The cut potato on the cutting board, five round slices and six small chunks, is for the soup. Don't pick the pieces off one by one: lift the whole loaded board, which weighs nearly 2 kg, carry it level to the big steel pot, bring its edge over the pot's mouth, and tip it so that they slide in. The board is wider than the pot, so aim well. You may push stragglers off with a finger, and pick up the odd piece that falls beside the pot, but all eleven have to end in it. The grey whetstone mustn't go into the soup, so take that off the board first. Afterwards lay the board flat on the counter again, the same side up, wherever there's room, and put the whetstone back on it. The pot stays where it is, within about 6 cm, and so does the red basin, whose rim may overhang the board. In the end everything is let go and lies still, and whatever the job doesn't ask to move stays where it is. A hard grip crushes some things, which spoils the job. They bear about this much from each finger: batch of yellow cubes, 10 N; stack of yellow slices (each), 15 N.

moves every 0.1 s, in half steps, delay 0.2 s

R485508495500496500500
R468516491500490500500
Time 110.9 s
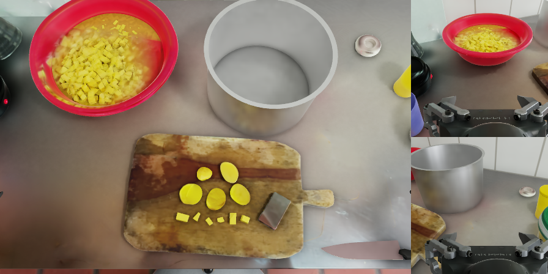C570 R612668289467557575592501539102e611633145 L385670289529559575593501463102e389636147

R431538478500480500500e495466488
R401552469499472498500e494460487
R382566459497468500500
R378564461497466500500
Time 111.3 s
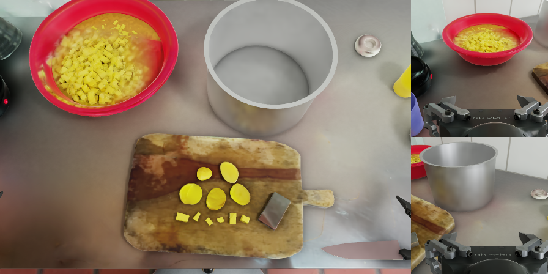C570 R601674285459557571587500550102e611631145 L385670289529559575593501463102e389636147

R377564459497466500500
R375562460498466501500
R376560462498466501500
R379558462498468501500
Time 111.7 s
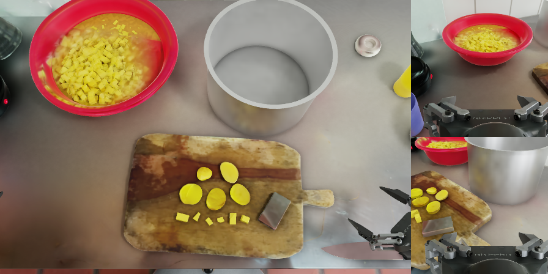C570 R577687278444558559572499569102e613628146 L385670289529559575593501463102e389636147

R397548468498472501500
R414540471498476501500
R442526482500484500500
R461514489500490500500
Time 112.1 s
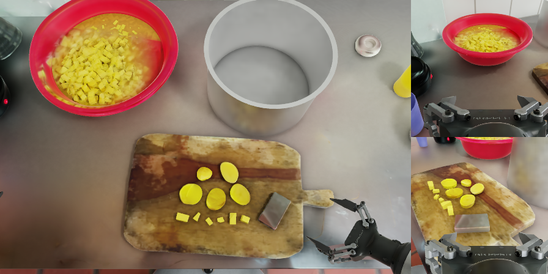C570 R557697272434558547558500582102e618626150 L385670289529559575593501463102e389636147

R482506495
R493502498
hold
hold
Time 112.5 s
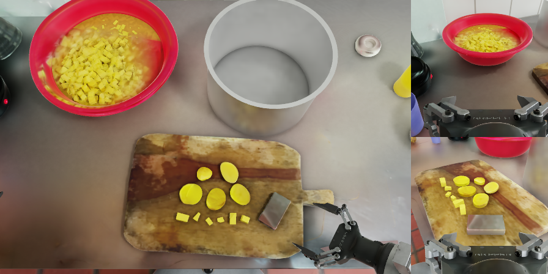C570 R552699270432558544554500584102e621626154 L385670289529559575593501463102e389636147

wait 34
R493504504
R488510508
R475522514
R465532520
R459538523
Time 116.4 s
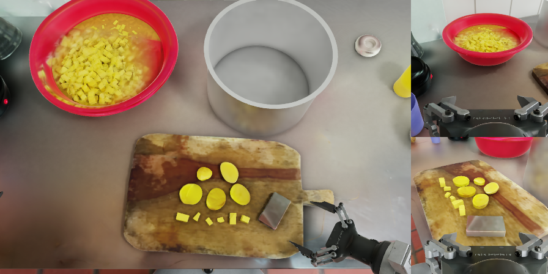C570 R550701272432558545554499584102e624627158 L385670289529559575593501463102e389636147

R459538523
R465532517
R471528515
R481520511
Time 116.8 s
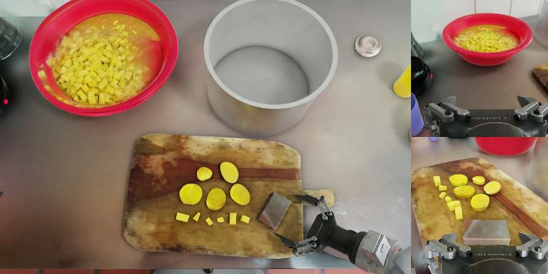C570 R541708278432558545554499584102e631630169 L385670289529559575593501463102e389636147

R490514506
R497506503498502501464
R500504500498502501464
R503502500500502500473
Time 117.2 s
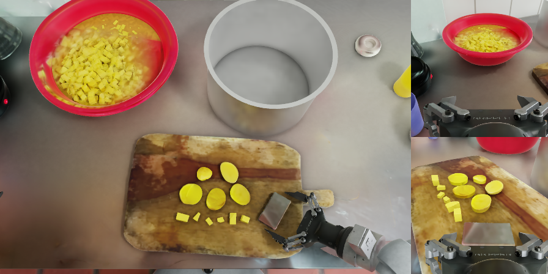C570 R539710279432558544554500584088e634630175 L385670289529559575593501463102e389636147

R503502500500500500485
R503502500500500500485
R503502500499500498485
hold
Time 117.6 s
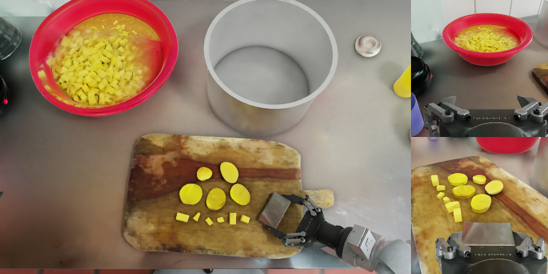C570 R539710279432558544554500584083e634630175 L385670289529559575593501463102e389636147

hold
hold
hold
R501486502
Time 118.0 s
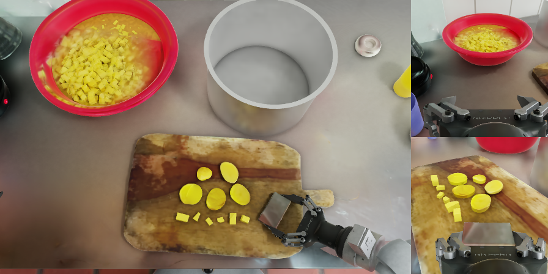C570 R539710279432559544554500584083e633630174 L385670289529559575593501463102e389636147

R503472500
R533458514501506502490
R562454525503510503490
R592474539503518500490
R606490543502524499490
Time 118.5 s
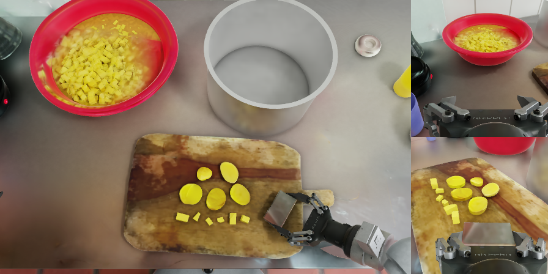C570 R545704281433558546557500582083e631631169 L385670289529559575593501463102e389636147

R611498542500526500490
R608498541501524502490
R608498541501524502490
R609496543503526500490
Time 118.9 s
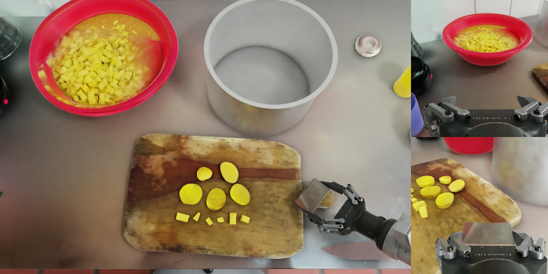C570 R567704288441559556569501572083e627632162 L385670289529559575593501463102e389636147

R609494543502526499490
R609494543502524499490
R608496544503524500490
R606502543503524500490
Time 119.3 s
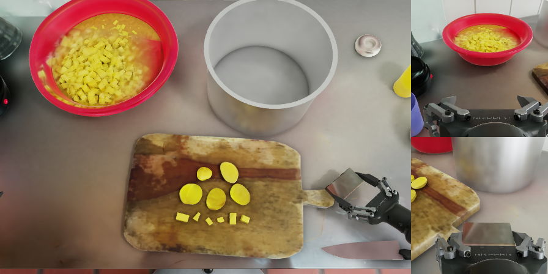C570 R588704296452559565581500559083e625634161 L385670289529559575593501463102e389636147

R579524532503514500490
R555544524500506500490
R526554512
R509548508
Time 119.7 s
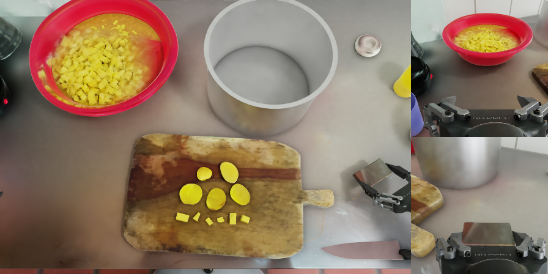C570 R604709302459559570586500550083e627636164 L385670289529559575593501463102e389636147

R497532503
R497518503
R498504504
hold
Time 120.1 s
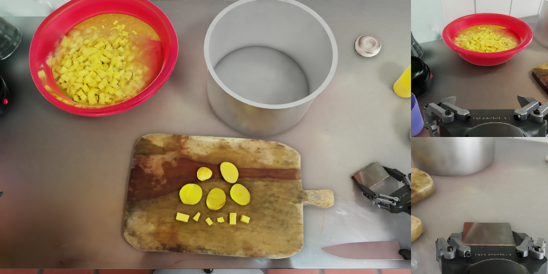C570 R606716303460559570587500550083e629637167 L385670289529559575593501463102e389636147

hold
hold
R499502498500500500520 L518502500
R499502498500500500520 L537506500
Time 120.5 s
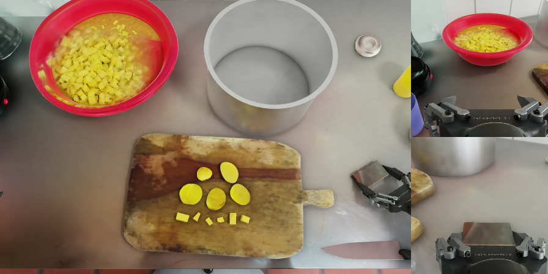C570 R606716303460558570587500550083e629637168 L385670289529559575593501463102e389636147

R500488497501500502516 L582512500500514500495e501462489
R502474496503500500505 L616516499500526500495e489444496
R502446487 L636524495497540500493
R501426480 L642522495499548498495
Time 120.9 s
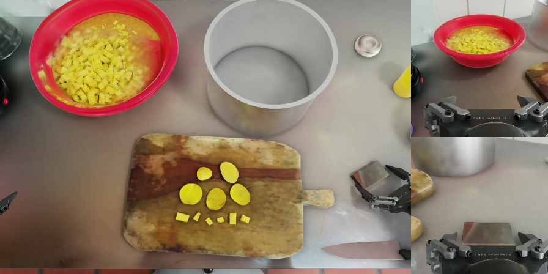C570 R606713302459558570587500550101e627637164 L402672289537559571588501453098e387631148

R495426476513504491500 L641522497500550500493e443468553
R486436469525506480500 L639522495500548500495e437470565
R470452457530502477500 L639522495499546498493
R463462455531500475500 L639522495499544498495
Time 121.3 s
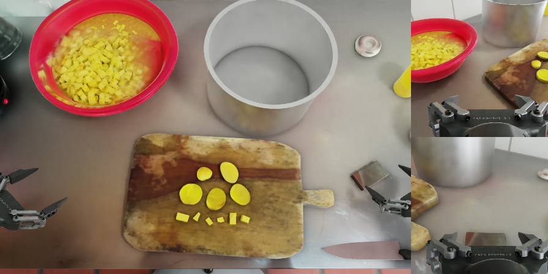C570 R607702298465555576587490547101e620636155 L427676288557559557570501429092e378626157

R457476450529498475460 L639520495500542500493
R452486449527496476460 L639520495500540500495
R452490449527494474460 L638520494500538500494
R454494450527492474473 L638520494499536498500
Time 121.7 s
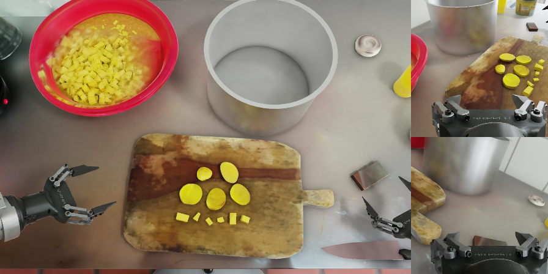C570 R599696288474542587580459543066e601635139 L458681288572559536544501410084e365622183

R454494450524488473485 L637520492499534498493
R457494450524486473494 L634520495500532500495
R458492452526484472500 L632522496500530500493
R461496452525484470500 L632524496500528500495
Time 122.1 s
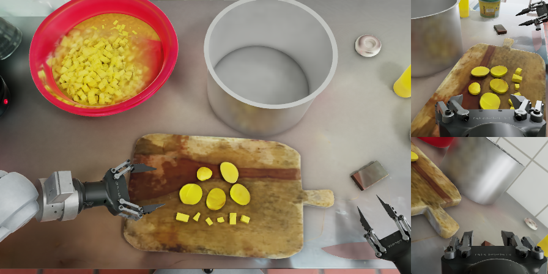C570 R589695278473530591564435541046e585636131 L486684287579559518522501402078e361617218

R464496452525480470500 L629524496500526500493
R462494453526476472500e488476492 L631522498500524500495
R466496455526474472500e582412508 L632522502500520500500
R457502447522468473500 L632522502500518500500
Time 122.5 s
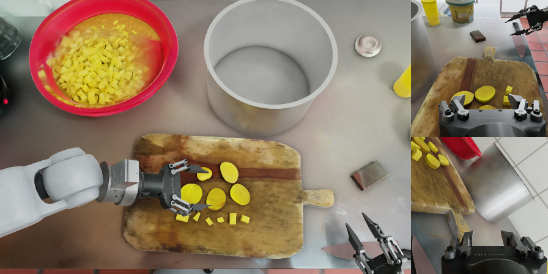C570 R583693270466521592544417535046e579634129 L510688286581559505505501400071e369614250

R449508444522464470500 L632522505500512500500e616494633
R450510448523462472500 L633522506e625494616
R452512457526460475500e552498523 L629530504
R453516461526458475500e559504531 L628534500
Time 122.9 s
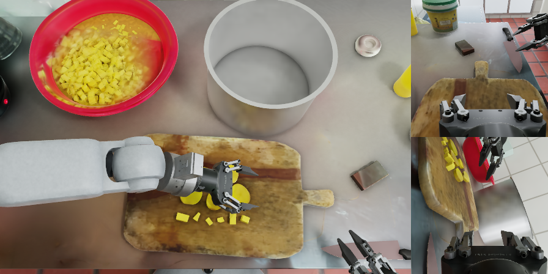C570 R573694259448514584516405526046e592625132 L537692286581559498497501400071e391615278

R454520466529458475500 L625542500
R454520471530456477500 L620544501e637510556
R460520479521466484500e580494555 L600544503e621496541
R463518485513478491500e580476555 L580540507
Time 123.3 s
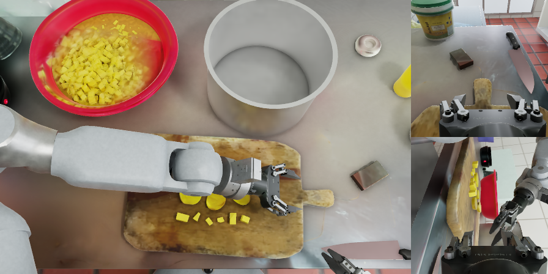C570 R562698251426511566492401507046e603626138 L563700284581558497496500400071e415619292

R467516481503488497500 L550530509
R478510487 L532518504
R489504494e512490511 L515506505e525486505
R496500498e514490509 L507502502e517482504
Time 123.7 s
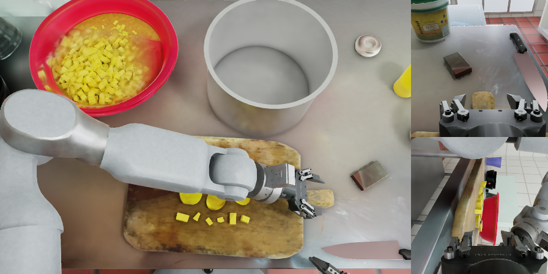C570 R557701249420510560488401501046e612625145 L575706285581559498496501400071e431620297

R497500497 L500500506
hold
hold
hold
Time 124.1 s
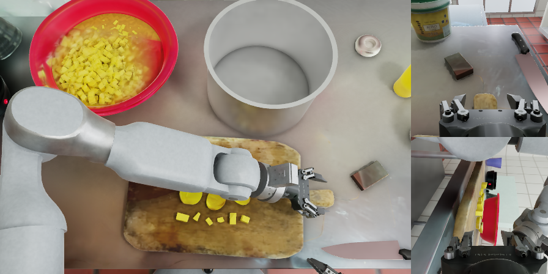C570 R556701249420510560488401501046e613624146 L576706285581559498497501400071e433619297

L506508500
L508514501
L514530498500502500494
L518544500500502500494e535512504
L513546499500500500495e534510502
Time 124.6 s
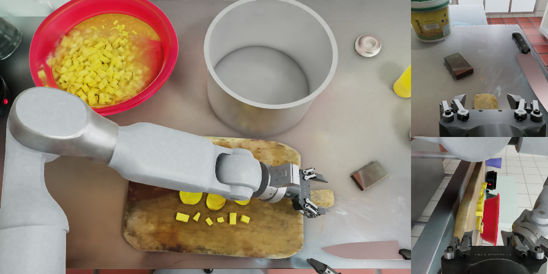C570 R556701249420510560488401501046e613624146 L578710285581558497496501400068e436621298

L505540503
L503528503
L503520500
L500508500500500500466
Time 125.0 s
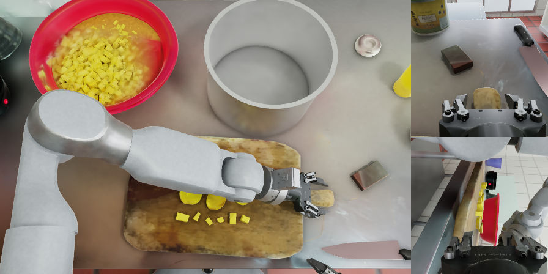C570 R556701249420510560488401501046e614624146 L579716285581559497496501400065e440622298

L500504500500500500466e507492502
L500502500500500500474e507490502
L500502500500500500485
L500500500500500500485
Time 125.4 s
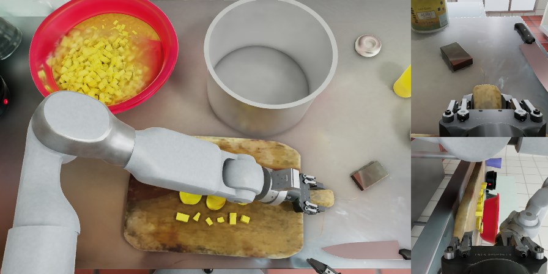C570 R556701249420510560488401501046e614624146 L579717285581558497496501400046e441623298

L500500500500500500485
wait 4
L503490500500500497490
L507478499500500494490
L506464500501500492490
L506450500501500489490
L504438502499500487490
L504432499500500484490
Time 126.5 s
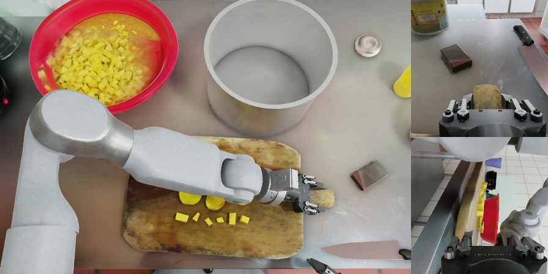C570 R556701249420510560488401501046e614624146 L579714285583556497496501400046e439621298

L503434500500500484490e477472498
L503440497499500487490e483472499
L503454497499502490490
L506464498501502492490
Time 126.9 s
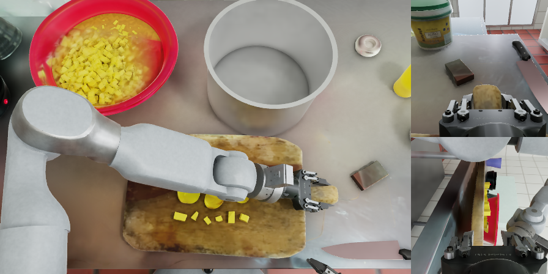C570 R556701249420510560488401501046e614624146 L578704285586550497497501400046e435618298

L506474500500500494490
L507478502
L507480502
L507480502
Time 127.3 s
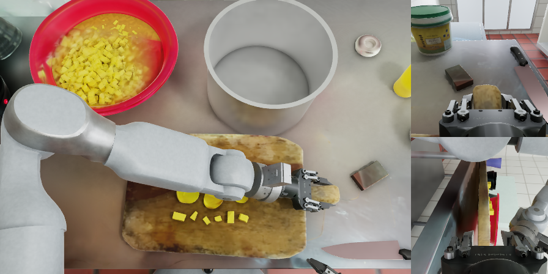C570 R556701249420510560488401501046e614624146 L578702285587549497496500400046e434617298

L507480502
L507482502
L507486499
L506488498
L504492499
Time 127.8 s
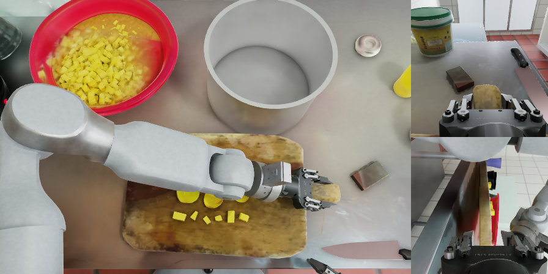C570 R556701249420510560488401501046e614624146 L578701285588548497496500400046e434616297

L503496500
hold
hold
R494498505
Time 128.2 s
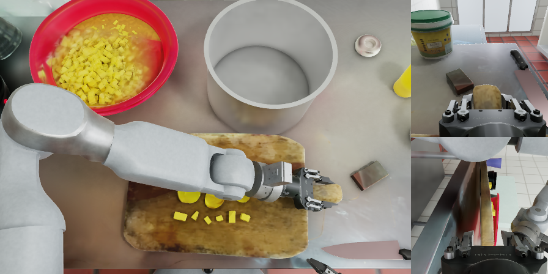C570 R556701249420510560488401501046e614624146 L579700285588548497496500400046e434616297

R487498509
R470500521
R460502530e523512523
R452500534e528514529
R450504531
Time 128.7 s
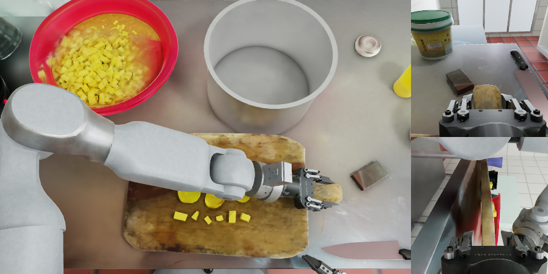C570 R552701253421510560488401501046e614626147 L579700285588547497496500400046e434616297

R457502530
R464500526
R476500518
R485498510e511508512
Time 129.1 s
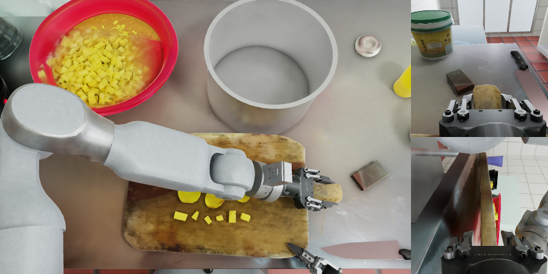C570 R544702258420510560488401501046e618629150 L579700285588547497496500400046e434616297

R494500505500500500460e509500511
R496502501500498500460
R499502498500500500464
R497496500501500502477
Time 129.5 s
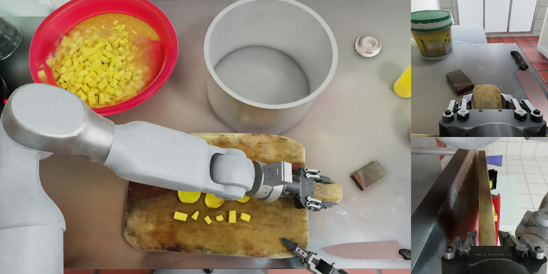C570 R542703259420511560488401501024e619631152 L579700285588547497496500400046e434616297

R497496500501500502477
R497496500501500502476
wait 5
L500500500500500500516
L500500500500500500516
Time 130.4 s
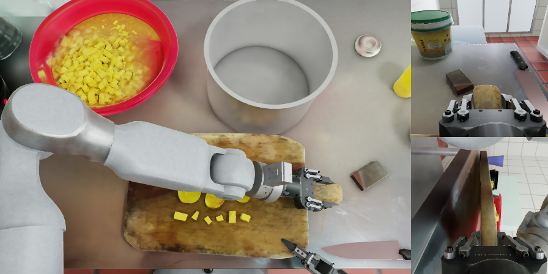C570 R542703259420510560488401501024e619631152 L579700285588547497496500400046e434616297

L498504501500500500514
R500494503 L489518499500500503505
R500496503 L492514499
R500496503 L494508500
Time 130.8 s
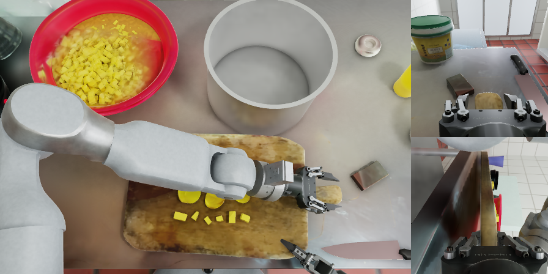C570 R542703259420510560488401501024e619631152 L580699285589546497496501400061e434616297

R500496503 L497506500
R500496503 L489490499
R501496502 L479472500
R501496502 L450440501
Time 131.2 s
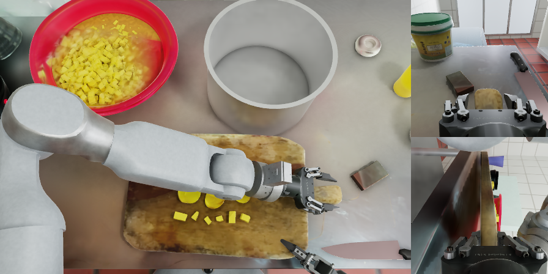C570 R542703259420510559488401501024e619631152 L578699285588547497496501400061e431615297

L428420499501500502500
R498496501 L401428499518498503500
R500494503498500501490 L387446490532498504500
R500492503495500504490 L374476480536496505485
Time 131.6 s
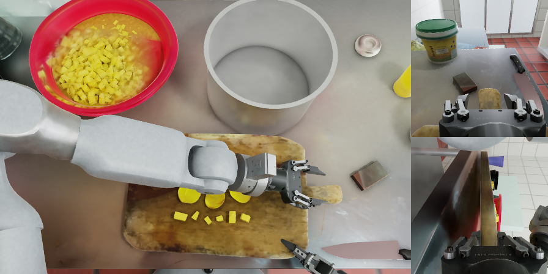C570 R542703259420510559488401501024e619631152 L565686288588547501498507400061e417606292

R498492504494502505490 L371488480536496505485
R497492503491502505490 L370496478534496505488e383486421
R498490504490500506490e516484515 L371492483535496504500e377500405
R498490504490500506490e521482521 L372494484535496504500
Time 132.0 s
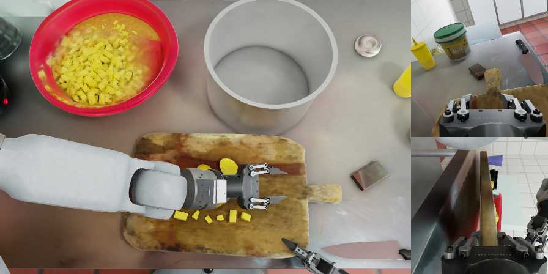C570 R542702260420511560491401506024e620630153 L535683287586548520501538407047e392597275

R500492503490500506490 L372492487535494504500
R498492501490500506490 L372494490535492504500
R497492503490500506490 L373494489534492505500
R497492503490500506490e522480526 L375494490534492505500e403688155
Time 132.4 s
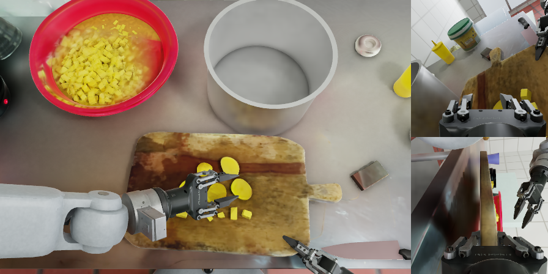C570 R543701261420512559495401513024e623627156 L508682286583543536502562422047e370606242

R498494501490500506490e528476532 L376490494535492501500e486756085
R498494501490500506490 L364488502541490501500e568708103
R497496500491500505490 L332500508546486507500e617620156
R497496500493498504490 L315514507545484512500e630544238
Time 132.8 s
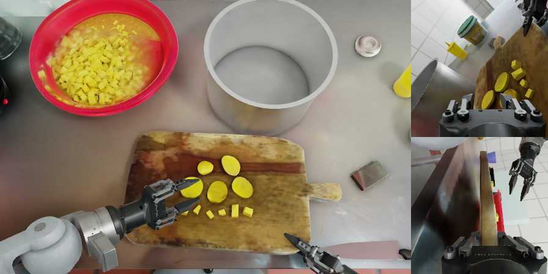C570 R543700262420512559499402519024e626624160 L488677285583531547504580440047e366627190

Re516486521 L334514504536486511500
R496500498e516486521 L364520502536490508500
R496500495 L369538502536490505500
R496500495 L408578504528492502500e528534486
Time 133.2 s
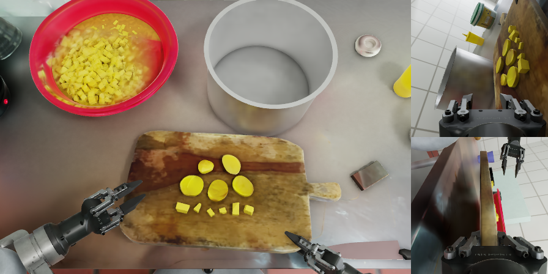C570 R543699262420513558500402521024e627623161 L457680285577520560501594466047e383640155

R496500495 L441610506520494501500e499536517
R497502497 L476610500508498501500
R497502497 L486594502
L496560501e468496530
